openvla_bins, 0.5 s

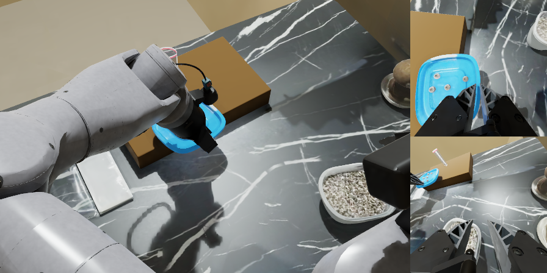R 356 6 873, -50 7 86, 83 -25 50, 27. L -5 6 899, 32 32 89, 60 66 -46, 7. Camera 853, 0 -56 -83

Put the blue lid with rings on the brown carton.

128 128 128 128 128 128 84 76 107 159 129 146 154 0
